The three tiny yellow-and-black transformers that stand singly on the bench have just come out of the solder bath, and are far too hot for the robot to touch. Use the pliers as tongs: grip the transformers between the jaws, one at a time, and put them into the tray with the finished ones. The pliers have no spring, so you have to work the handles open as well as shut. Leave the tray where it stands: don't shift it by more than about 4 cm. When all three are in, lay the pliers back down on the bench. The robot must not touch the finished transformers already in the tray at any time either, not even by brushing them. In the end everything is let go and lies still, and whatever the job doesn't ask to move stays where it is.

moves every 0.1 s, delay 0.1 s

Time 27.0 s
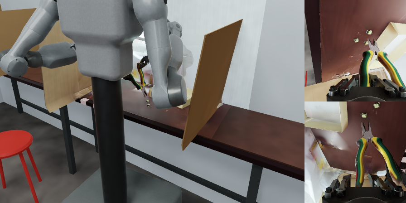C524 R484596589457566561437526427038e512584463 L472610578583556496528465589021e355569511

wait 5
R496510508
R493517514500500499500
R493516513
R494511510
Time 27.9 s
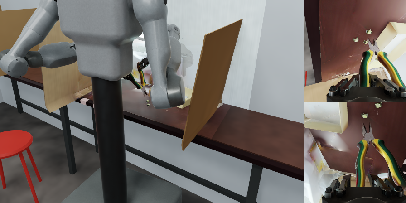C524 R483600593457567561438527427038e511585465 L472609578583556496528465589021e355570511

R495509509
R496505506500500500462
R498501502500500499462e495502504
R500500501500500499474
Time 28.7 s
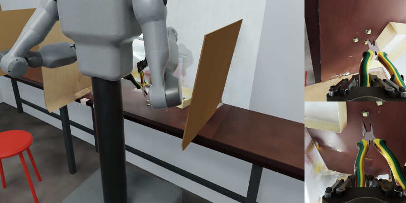C524 R481603595457567560438527426022e509587468 L472609578583556496528465589021e355569510

R503505507495502503490 L496508498503500496490
R504505508494502503490 L495509497503499496490
R503503506497501501490 L496506498501499497490
R503503505498501500490 L497506498501499498490
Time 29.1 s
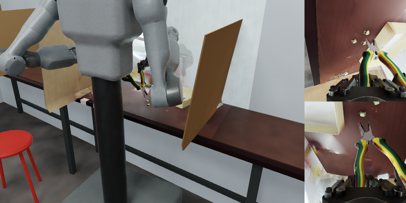C524 R481604597455569557436519426021e511588472 L471611578586552499526459588021e354567507

R504504506497502501490 L497507498502500497490
R504505507496502502490 L496508497503500497490
R504505507496502502490 L495508497503499497490
R503503505497501501490 L497506497
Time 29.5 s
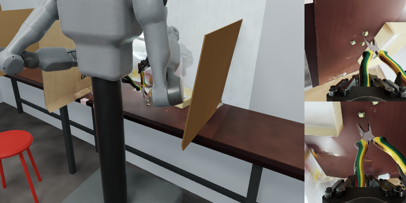C524 R481606599454571554434514426021e512589476 L470614578588548501524454586021e354565505

R503502504 L498504498e492496505
R503500503 L499502499e491497507
R503501501 L499502498
R503501501 L499502497
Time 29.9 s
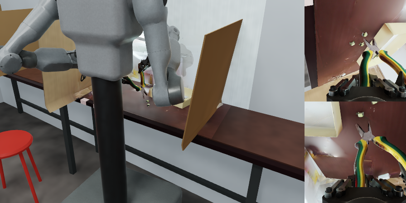C524 R481606599454571553434512426021e512589478 L470614578588547503522453585021e352564505

R503501501 L499502497
R503501501 L499502498
R503500501 L500502498
R503500501 L500501498
R503500501
R503500501
R503500501
R503500501
R503500501
R503506502 L500506500
R503510503 L501511501
R504510503 L501511502
R504508503 L502508502e497503508
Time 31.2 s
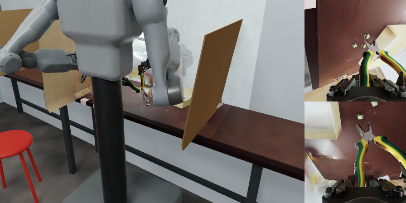C524 R481608599454572552434512426021e512589478 L470617578588547502522454586021e352564506

R505507503 L503507502e497503509
R506506503 L503507502
R506506503501501499490 L504506502
R505506503 L504506503499500500490
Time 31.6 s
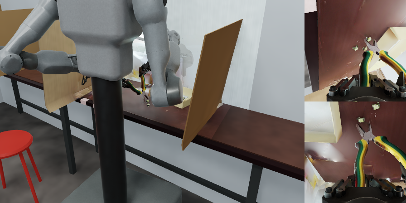C524 R482612600454572552434512426021e511589477 L471620578588547502523454586021e351565508

R504503502 L503503502
R503502501 L501502501
R502502501
R502501501
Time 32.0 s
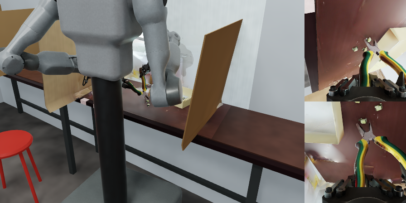C524 R483612600455571553434513426021e510589476 L472621579588547502522454586021e352567510

R502501501
R502501501
R502501501
R502501500
R502501500
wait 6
R501502500501499499490 L503496505494502505490
R501503500502498498490 L507492510487503510490
R500503499501498498490 L508490512490503509478
R499503498501498498490 L507492511493502506478e521520514
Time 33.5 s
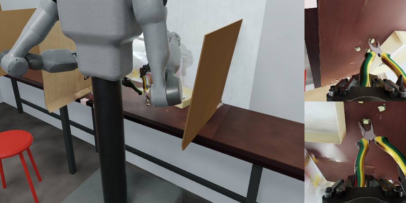C524 R483613601455571554435516426022e510589476 L473620580585553495527466590022e353570515

R498502498 L505493509494501504478e522517508
R498502498 L505494509495500504490
R497502497501498498490 L505494510496500503490
R496503496503497497490 L506493512497500503490
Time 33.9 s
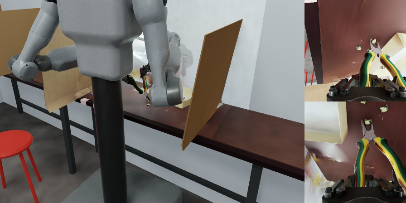C524 R484613601456571555436518425022e511589475 L474618583580558486532478592022e360577521

R496503496502498498490 L504495509
R496503495 L503496506
R494496492500498499490 L501491503503499498490
R493489490501498499490 L499486501504500497490
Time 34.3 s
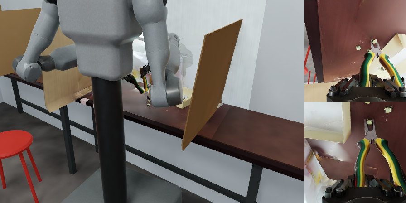C524 R484613601457570557438523425022e510588473 L476617584578560483533483593022e361579525

R490478488504499497490e490497487 L497476499507500496490
R488470486506499496490e487496483 L495470498509499495490
R488466486508499497490 L494467496510499494490
R488466486508499497490 L494467495509500494490
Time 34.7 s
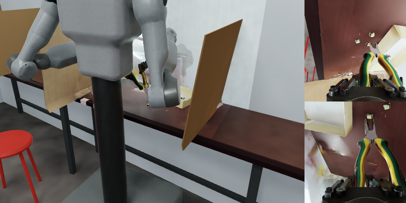C524 R483606598461569561439529427022e508588469 L474611582580558487533476591022e359577521

R491479490504499498490 L497478499506500497490
R494492495 L500489503503499498490
R495498497 L501494504
R495498497 L500495504
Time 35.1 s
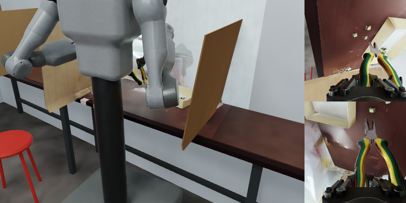C524 R481598595463566565440536429022e507586465 L473604580582556490532469589021e356573517

R495498498 L501494505
R496498498 L501494505
R496499498 L501496504
R497500498 L501497503
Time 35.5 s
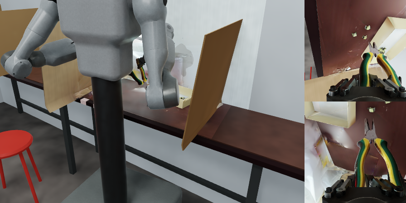C524 R481598595463566565440536429022e507586465 L473604580583556490532468589021e356573516

R497500498 L501497502
R498501499 L500498502
hold
hold
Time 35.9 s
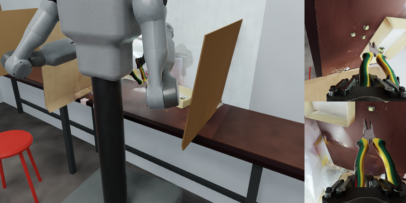C524 R480597595462566565440536428022e507586465 L473603580583555491531467589021e356573516

hold
R502506503496501503490 L499506498502499498490
R504510507493502505490 L497512497504499496490
R506512511492502506490 L495518494503498496490
R506511511493502505490 L496518494503498497490e502490479
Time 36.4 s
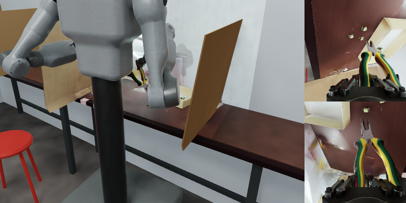C524 R480600596460568561438528427021e508587469 L472606580585552495529462588021e355571513

R506510510494502504490 L497516494502498497490
R505504507498502502490 L498509495
R504503506499501502490 L498508496500500499490
R505504506498501502490 L499508496501500499490
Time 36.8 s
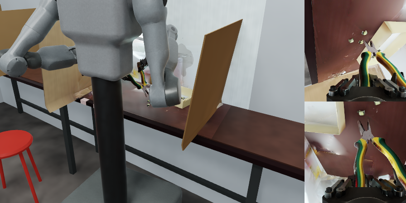C524 R481604598457571556436519426021e509589475 L471610580587550499525458587021e356568507

R505505506498502501490 L499510495
R505505506498502501490 L499509495500500499490e493494500
R504505506498501501490 L499509495501500498490e491494501
R504505506498501502490 L499510494
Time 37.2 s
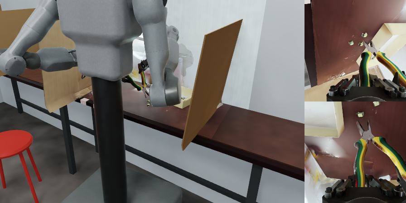C524 R482606599455572554434515426021e510589477 L471613580588548501523455586021e355567506

R503503505 L499507494
R503500504e506500502 L500504494
R503498503e506499501 L500502495
R503498503 L500502495e495497501
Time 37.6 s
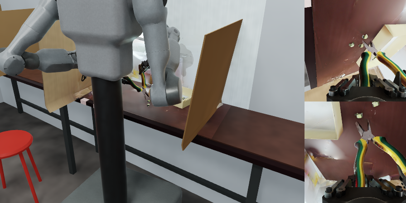C524 R482608600454572552434512426021e510590479 L470615580588547502522454586021e354566506

R502498503 L500502495
R502498503 L500502494
R502498503 L500502495
R502498503 L500501495
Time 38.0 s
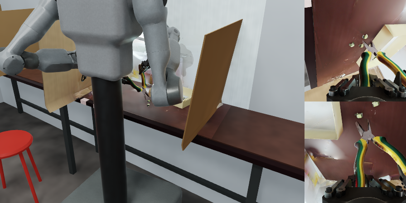C524 R482608600454572552434512426021e511590478 L470615580588547502522454586021e353566507

R502498502 L501501496
R502499502 L501501496
R502499502 L501500497
R501499501 L501500497
R501499501 L501500497
R501499501 L501500497
R501499501 L500500497
L500500497
L501500498
L501500498
L501500498
L501500498
R500504503 L500505499501500500490
R499507503 L499509500
R499508503501501500490 L498509500
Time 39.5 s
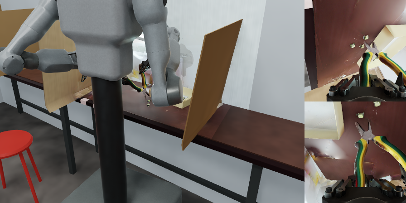C524 R482608600455572553434513426021e511590478 L470616579588547502522454586021e353566507

R501507502 L501507500e495500507
R503506502 L503507500e495502509
R504507502 L504507500
R504507502501500500490 L504507501
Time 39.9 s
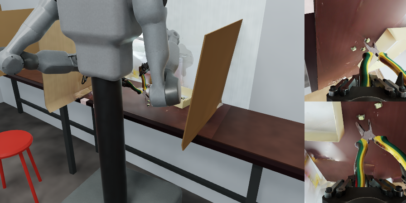C524 R482611601455572554434513426021e509590477 L470619580588547502522454586021e352566508

R503506501 L504506500
R502503501 L503503500
R501501501
hold
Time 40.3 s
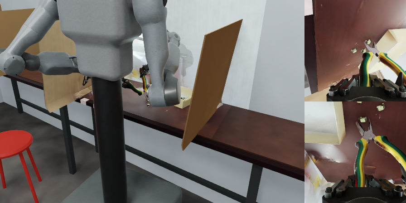C524 R483613601455571554434514426021e509589476 L471621580588547502522454586021e353567509

hold
R502502500501498501490 L506497503494501506490
R503504499502496501490 L510494506489501512490
R503504498 L508494506494502509490
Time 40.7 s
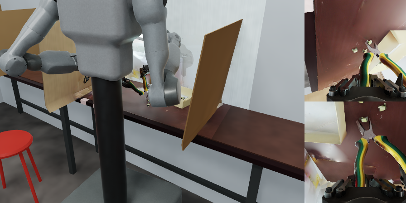C524 R484613601455571554435515426021e509589476 L472621580587550500524459588021e354569511

R501503498500498500490 L506496505496501506490
R500503497501498500490 L505495505494501506490e516515512
R500503497e508497495 L505495506494501506490e517516513
R500503497500498501490e508497495 L505496506495500505490
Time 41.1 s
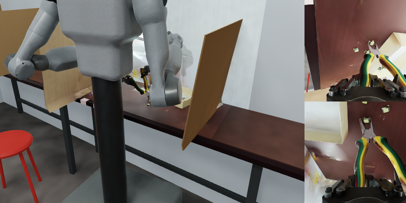C524 R485613601453569555437517424021e510589476 L475618583580560492531472591021e358575519

R500503497 L504498504497500503490
R499503497500499500490 L503498504498500502490
R498503496501498499490 L503497505498500503490
R497503495502498499490 L504496506498499503490
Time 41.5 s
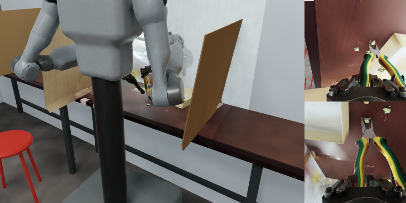C524 R485613601452568555439518423021e512589475 L476617584577563489532477592021e361579523

R497502494502498499490 L504496507498499503490
R496503494 L503497506e499503512
R494503494 L502498506e497500508
R493502494 L501499506
